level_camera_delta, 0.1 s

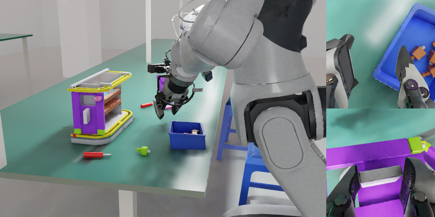R 34 313 1297, -32 83 -46, -16 -53 -83, 45. L 10 341 1103, -28 82 50, 90 4 44, 42. Camera 452, 0 29 96, 100 0 0

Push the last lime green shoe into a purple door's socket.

R500500500500500500455 L471509475495464501501
